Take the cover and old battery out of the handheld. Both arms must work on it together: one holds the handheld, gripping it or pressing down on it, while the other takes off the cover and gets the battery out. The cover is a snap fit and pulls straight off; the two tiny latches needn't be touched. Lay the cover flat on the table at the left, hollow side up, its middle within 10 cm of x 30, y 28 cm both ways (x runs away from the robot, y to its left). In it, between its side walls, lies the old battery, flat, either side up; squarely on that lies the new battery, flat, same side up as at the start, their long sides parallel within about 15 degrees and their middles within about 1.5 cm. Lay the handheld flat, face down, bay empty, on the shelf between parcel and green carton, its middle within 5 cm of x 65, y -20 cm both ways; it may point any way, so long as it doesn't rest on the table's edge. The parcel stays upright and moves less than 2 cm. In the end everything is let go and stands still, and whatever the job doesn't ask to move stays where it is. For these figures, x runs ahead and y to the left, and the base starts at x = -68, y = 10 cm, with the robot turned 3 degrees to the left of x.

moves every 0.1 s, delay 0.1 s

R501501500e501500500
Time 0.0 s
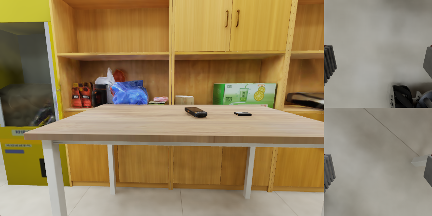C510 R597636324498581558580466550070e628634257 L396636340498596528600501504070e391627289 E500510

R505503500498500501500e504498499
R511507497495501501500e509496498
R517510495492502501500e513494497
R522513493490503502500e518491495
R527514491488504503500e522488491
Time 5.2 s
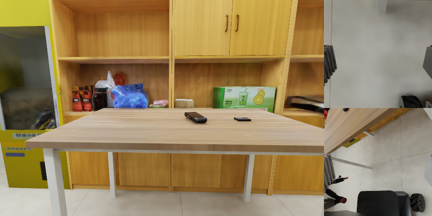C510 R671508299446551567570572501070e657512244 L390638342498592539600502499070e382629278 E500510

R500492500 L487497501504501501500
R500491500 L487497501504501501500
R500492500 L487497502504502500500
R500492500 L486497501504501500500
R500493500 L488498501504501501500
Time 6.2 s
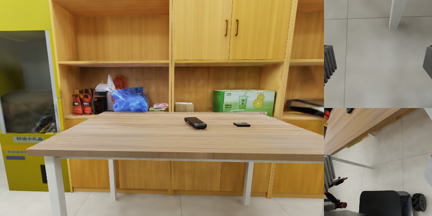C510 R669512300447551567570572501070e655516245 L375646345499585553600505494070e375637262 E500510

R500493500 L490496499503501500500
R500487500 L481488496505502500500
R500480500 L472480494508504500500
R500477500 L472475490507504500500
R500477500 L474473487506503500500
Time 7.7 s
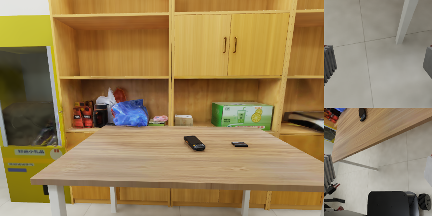C510 R671508301446551567570572501070e657512246 L350631326511572568598505479070e367630238 E500510

R500477500 L499462488498502499500
R500477500 L500462488498502500500
R500478500 L501461488497502500500
R500478500 L503461489496501500500
R500477500 L504461490495500500500
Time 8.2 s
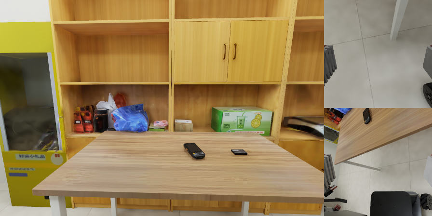C510 R672509300446551567570572501070e658513245 L351623317514576564597502476070e360626240 E500510

R500477500 L505461491495500500500
R500477500 L507461493495500500500
R500478500 L509461494494500500500e482461516
R500478500 L510461495494500501500e482458518
R500478500 L511461497494499501500
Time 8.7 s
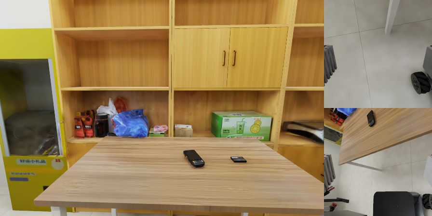C510 R671512298447551567570572501070e657516243 L354617314515582556597499476070e349620247 E500510

R500477500 L512461499494498501500
R499477500e502480495 L513462500494498501500
R499478500e502481495 L514463502493497501500
R500478499 L515463503493497502500
R501477500 L517464505493497503500
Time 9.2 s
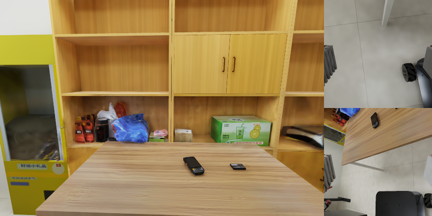C510 R669511301446551566570572502070e657515245 L360608313510588545599497483070e338603251 E500510

R500477500 L517465506493496502500
R500477500 L517465508493495502500
R500478500 L519466510493494503500
R500477500 L519467511492494504500
R500477500 L518468512492493504500
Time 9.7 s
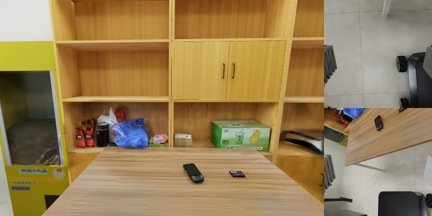C510 R669510299446551567570572501070e657515243 L371601321503594533600499492070e329568256 E500510

R500477500e504482489 L518469513493491505500
R500478500e505483488 L517471514493491506500
R500479500 L519474516492491506500
R500477500 L522476517492490505500
R500486500 L513486509496495504500
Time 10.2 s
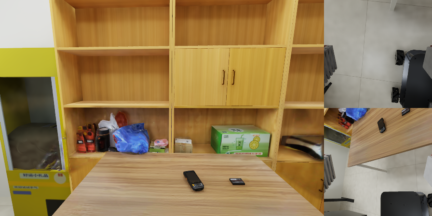C510 R670510299446551567570572501070e659518240 L383596328490598519599509511070e346513255 E500510

R500495500 L503496501
hold
hold
hold
E500701
E500701
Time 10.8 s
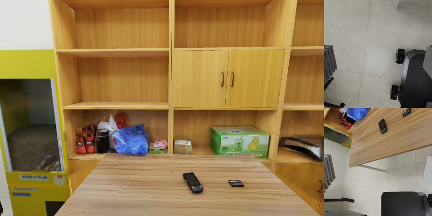C510 R669511298446551567570572502070e659517239 L384597326488598519599510511070e352507258 E500518

E500654
E500583
E500520
hold
hold
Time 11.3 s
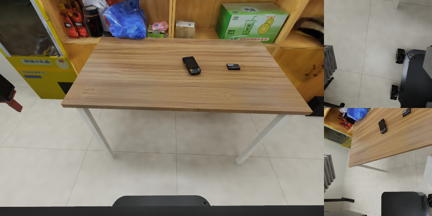C550 R674500291446551567570572501070e662506232 L388586322488598519599510511070e356496254 E500550

B505499501
B510498501
B514497500
B517496500
B518495500
B518495499
B518495499
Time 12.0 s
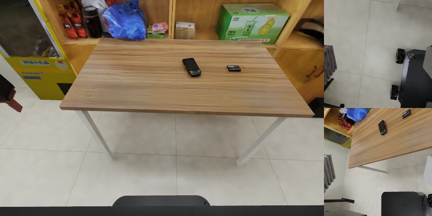C550 R675505297445551566570572502070e665512238 L389592322488598518599510513070e358502253 E500550

B518495500
B518495500
B518495499
B518495499
B518495499
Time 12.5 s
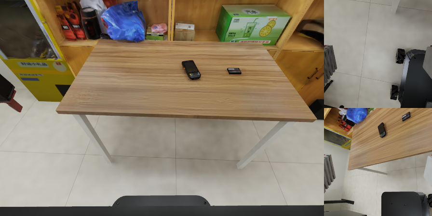C550 R670504295446551567570572502070e659510236 L385590324488598518599510511070e353500255 E500550

B518495500
B518495500
B518495500
B518495499
B518495499
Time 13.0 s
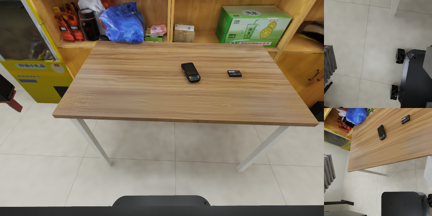C550 R671506294446551567570572502070e661512235 L386592322488598518599510511070e354503254 E500550

B518495499
B518495499
B518495500
B518495500
B518495499
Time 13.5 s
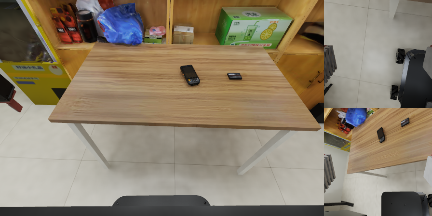C549 R670501297446551567570572501070e659507238 L384587327488598518599510511070e352497258 E500550

B518495499
B518495499
B518495499
B518495499
B518495500
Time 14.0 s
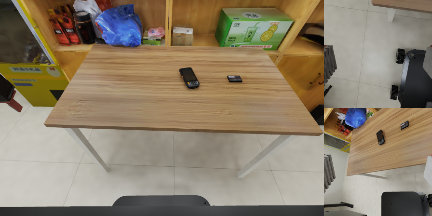C549 R674505296446551567570572501070e663511237 L388591325488598518599510511070e356501256 E500550

B518495500
B518495499
B517495499
B517495499
B518496500
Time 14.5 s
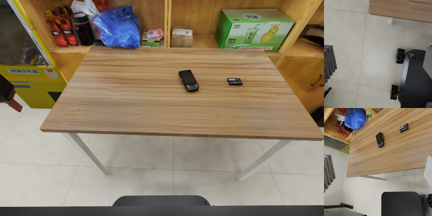C550 R670504297446551566570572502070e660510238 L385590325488598518599510512070e353500256 E500550

B518496500
B518495499
B518495499
B518495499
B518495499
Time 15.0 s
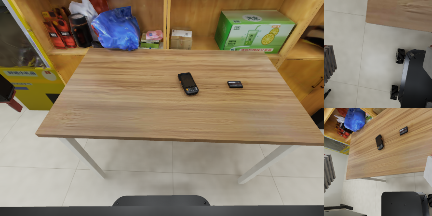C550 R670500295446551567570572501070e659506236 L384587324488598518599510511070e352497256 E500550

B518495499
B518495499
B518495500
B518495500
B518495499
